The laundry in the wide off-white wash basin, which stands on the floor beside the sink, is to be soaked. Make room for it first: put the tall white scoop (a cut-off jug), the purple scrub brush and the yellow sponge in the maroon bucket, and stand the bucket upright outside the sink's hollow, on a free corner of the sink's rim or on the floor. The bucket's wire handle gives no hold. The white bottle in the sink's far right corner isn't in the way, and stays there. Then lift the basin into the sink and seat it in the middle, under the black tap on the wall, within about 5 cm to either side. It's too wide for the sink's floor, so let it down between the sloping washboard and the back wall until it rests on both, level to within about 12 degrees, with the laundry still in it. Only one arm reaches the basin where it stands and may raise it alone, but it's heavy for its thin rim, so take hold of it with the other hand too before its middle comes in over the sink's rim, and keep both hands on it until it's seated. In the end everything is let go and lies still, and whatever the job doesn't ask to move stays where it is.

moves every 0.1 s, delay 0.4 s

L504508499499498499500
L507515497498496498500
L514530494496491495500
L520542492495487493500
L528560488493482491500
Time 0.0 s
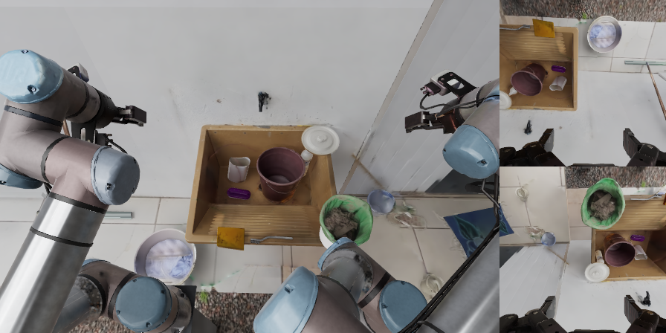C557 R607646372499588547400497505088 L422640374501587549400501501087

L535574486491478489500
L541587483489473488500
L545597481488470488500
L548603480487468488500
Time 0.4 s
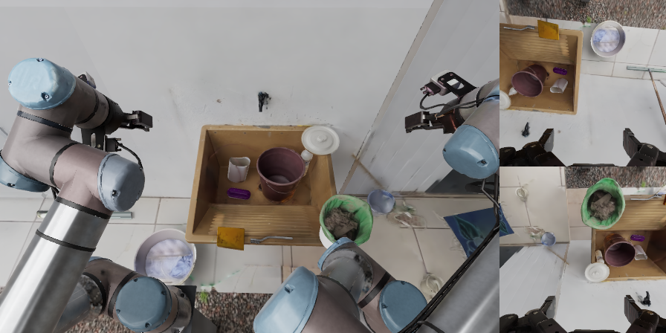C557 R607646372499588547400497505088 L425648373501589546400505493087

L550607479487467488500
L551608478487466489500
L551610478487465489500
L551610477487464490500
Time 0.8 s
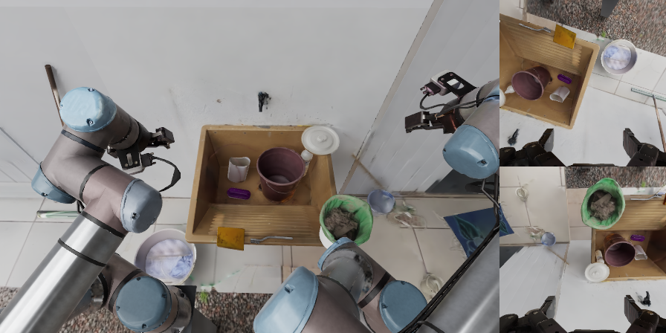C557 R607646372499588547400497505088 L437673369501593537407515466087

L551610477487464491500
L550610477486464493500
L549610477486464494500
L547609478487465495500
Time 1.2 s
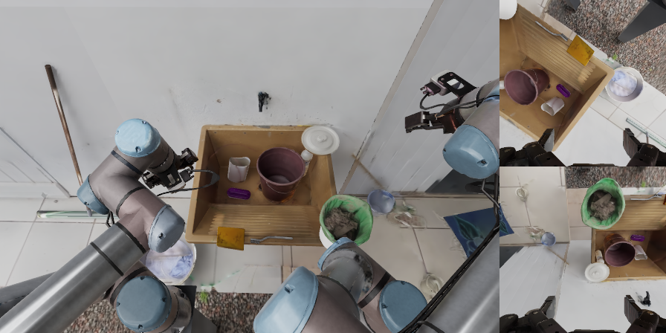C557 R607646372499588547400497505088 L448696365501596529420518443087

L545609478487465495500
L541605480488467496500
L537601481489469497500
L531592484490472498500
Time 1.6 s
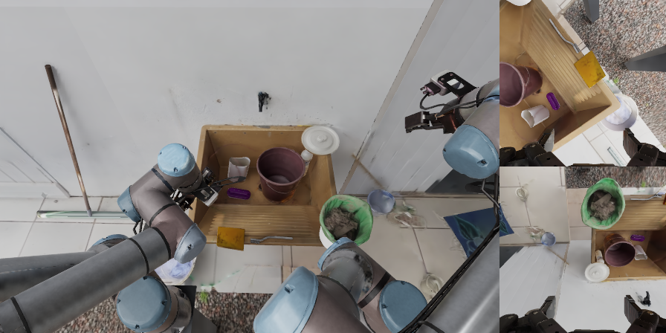C557 R607646372499588547400497505088 L462726360500599516445514418087

L526585486491475499500
L520573489492479499500
L516563491494482500500
L511549494495487500500
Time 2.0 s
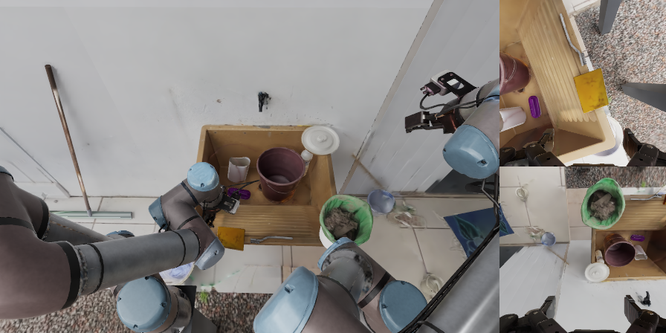C557 R607646372499588547400497505088 L471747356500600508466508406087

L507538496496490500500
L505524498498494500500
L503514499499496500500
L502508500
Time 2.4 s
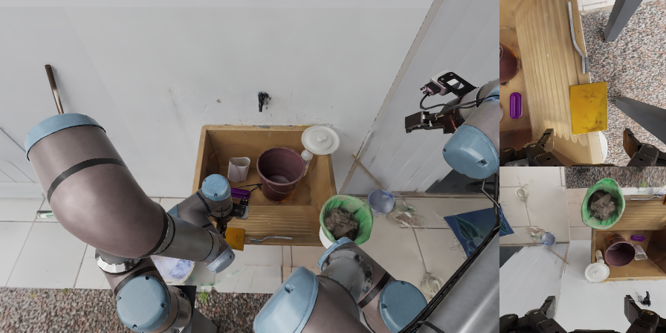C557 R607646372499588547400497505088 L476766353500600501484501401087

L502504500
L501502500
hold
hold
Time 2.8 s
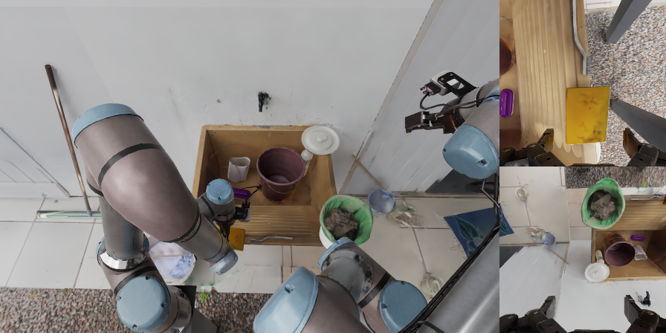C557 R607646372499588547400497505088 L477770353500600500488500401087

hold
hold
hold
L501508500500501500500
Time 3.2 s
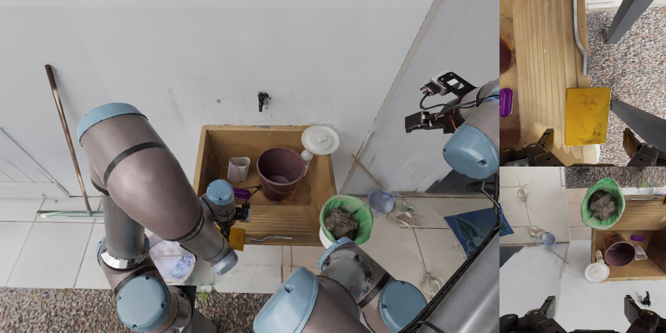C557 R607646372499588547400497505088 L477771353500600500489500401087

L501516500500503500500
L502529500500504500500
L502539500500505500500
L502542500500505500500
L501543500500504500500
L500540500
L500537499
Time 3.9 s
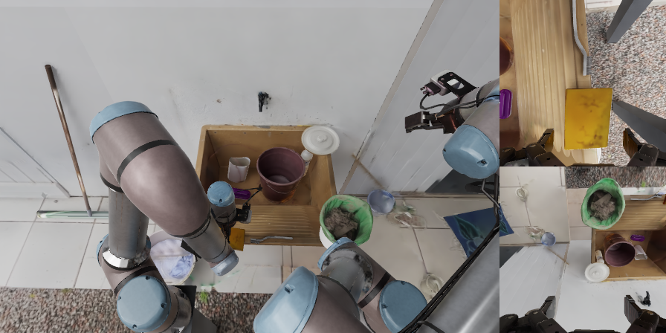C557 R607646372499588547400497505088 L477775353500600500487500401087

L500531499
L500526499
L500518500
L500511500
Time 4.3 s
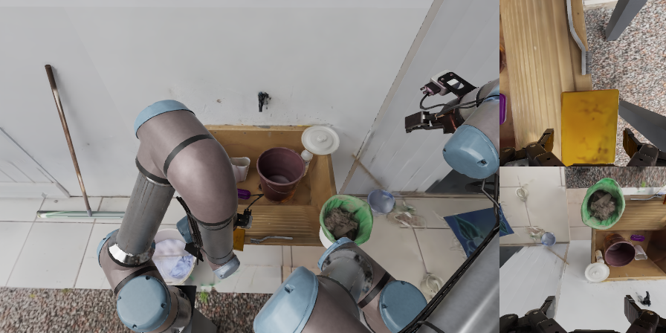C557 R607646372499588547400497505088 L478785353500600500484500401087

L500506500
L499503500
L499502500500500500460
L499502500500500500460
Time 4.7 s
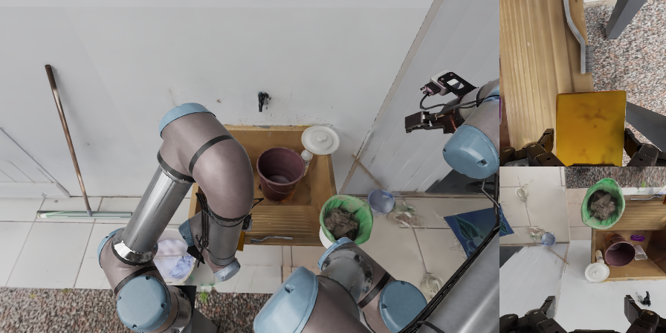C557 R607646372499588547400497505088 L478791353500600500483500401087

L500502500500500500460
hold
L500501500500500500460
L499500499500500500460
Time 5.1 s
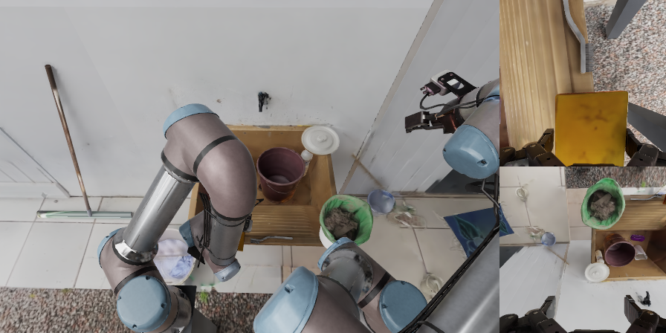C557 R607646372499588547400497505088 L478792353500600500483500401087

L499499499500500500460
L499499499500500500460
hold
hold
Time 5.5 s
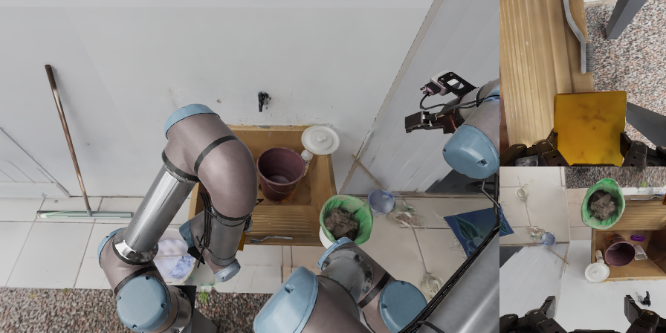C557 R607646372499588547400497505088 L478792353500600500483500401073

L499491499
L500483500
L500469501
L501458502
L505453508
L508450514
L519457530
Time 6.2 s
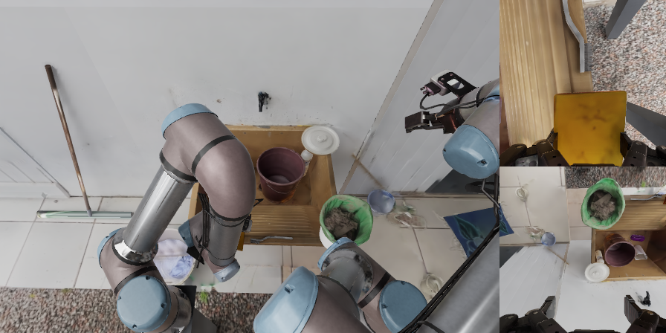C557 R607646372499588547400497505088 L477790353500600500483500401073

L528463545
L538476560499500499490
L544487571
L548498577
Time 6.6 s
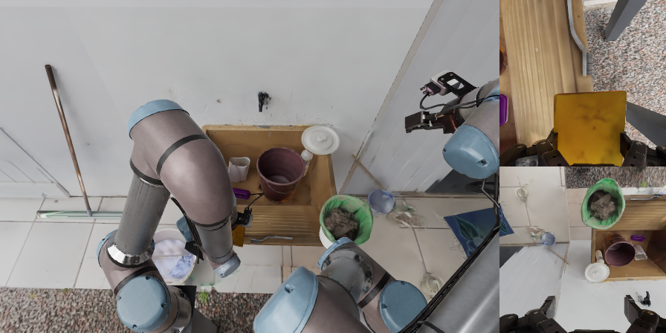C557 R607646372499588547400497505088 L479778356500600500483500401073

L550506581
L551511582
L551514583
L551515583
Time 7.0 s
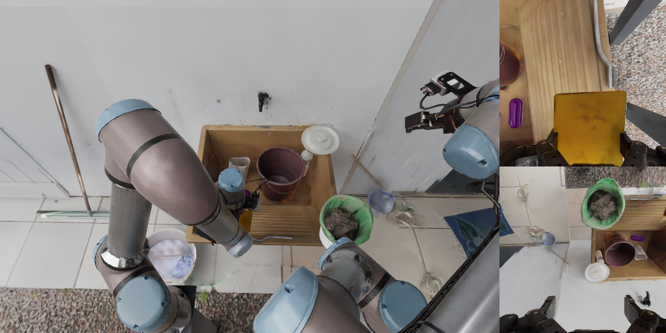C557 R607646372499588547400497505088 L488774370501600500483500401073

L551516583
L551517583
L552517582
L552517582
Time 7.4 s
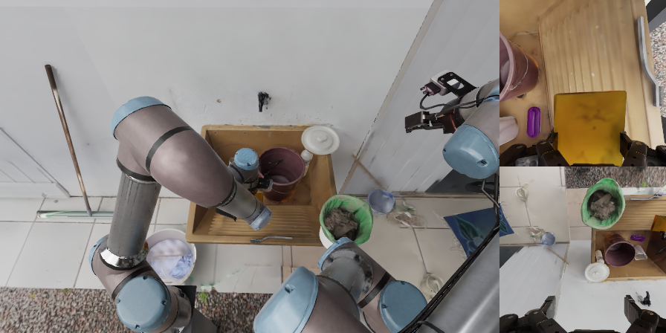C557 R607646372499588547400497505088 L499776390501600499483500401073

L551517582
L551517582
L551517583
L549522580500500499490
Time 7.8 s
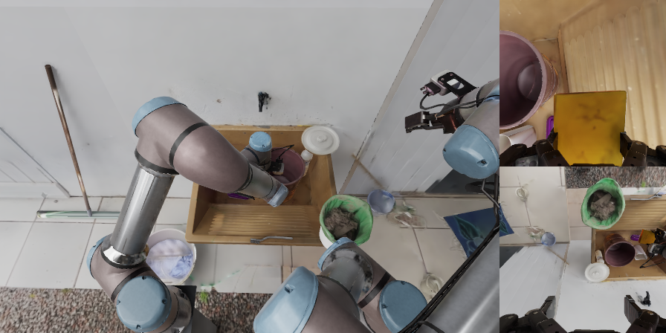C557 R607646372499588547400497505088 L511780410501600499483500401073

L548526577
L542532568
L537537559
L529538547
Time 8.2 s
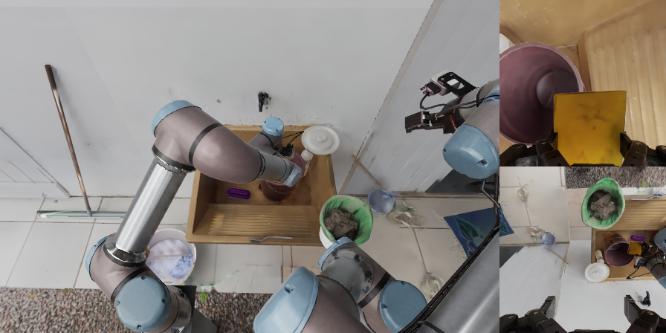C557 R607646372499588547400497505088 L525785432501600499483500401073

L522538537
L516533526
L511527519
L507519512
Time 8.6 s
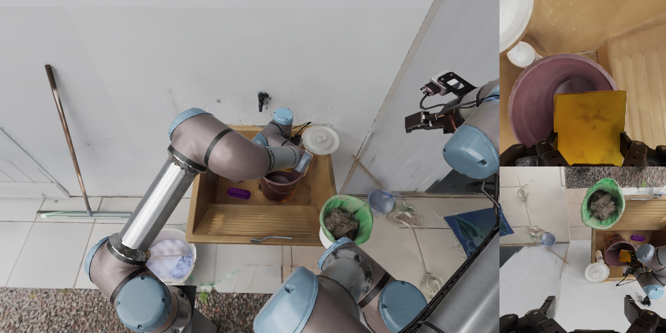C557 R607646372499588547400497505088 L533792446502600499483500401073

L504512507
L502507504
L500504502
L500502501
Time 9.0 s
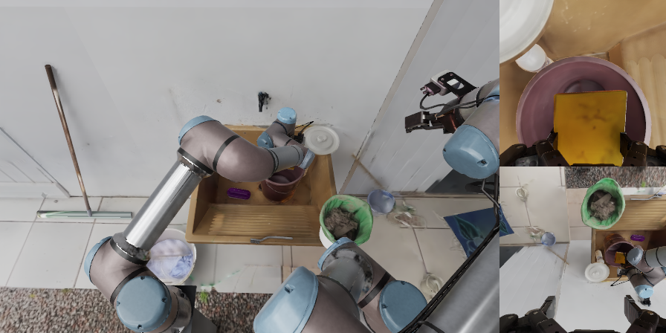C557 R607646372499588547400497505088 L537800452502600499483500401073

hold
hold
hold
hold
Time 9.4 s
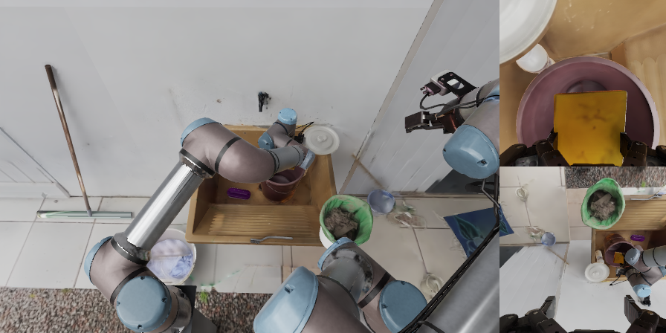C557 R607646372499588547400497505088 L537801453502600499483500401073

L500508501
L501515502
L503531503
L504543505
L504559505
L503570504
L502578502
L501582501
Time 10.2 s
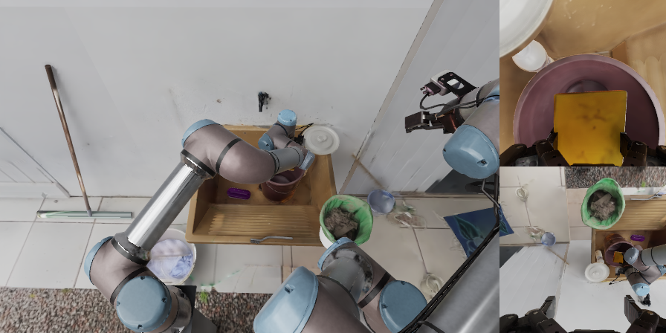C557 R607646372499588547400497505088 L538808454501600499483499401073

L501584500
L501585500
L501582500
L500578500
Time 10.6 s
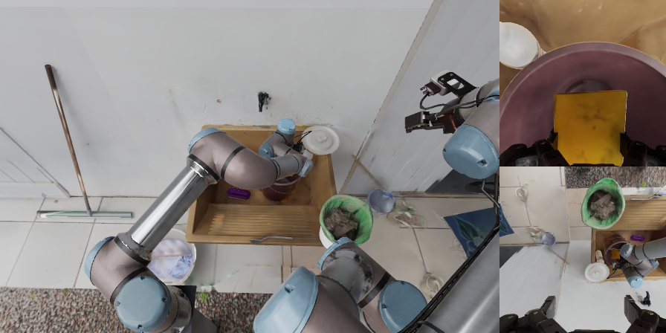C557 R607646372499588547400497505088 L538823454501600499483499401073

L500568500
L500559500
L500545499
L500534499
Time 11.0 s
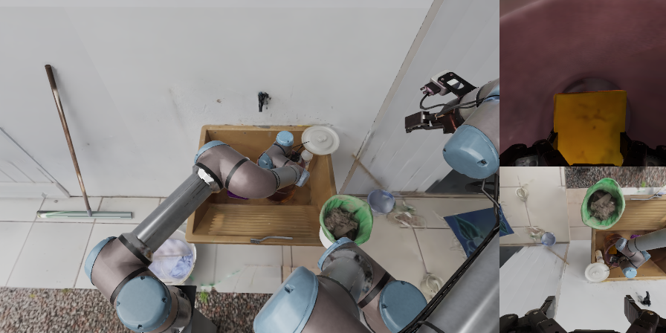C557 R607646372499588547400497505088 L538843455501600499483499401073

L500522499500500500514
L500514499500500500514
L500508500500500500514
L500504500500500500514
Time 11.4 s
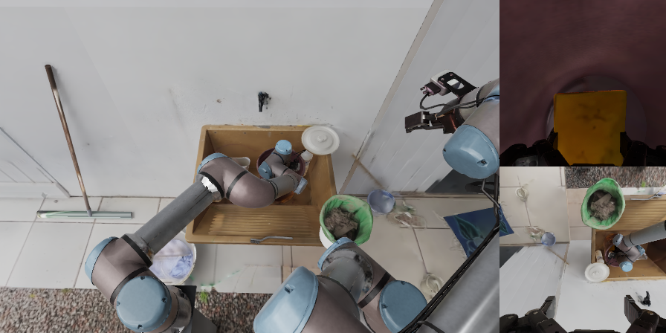C557 R607646372499588547400497505088 L538858455502600499483500401073

L500502500500500500514
hold
hold
hold
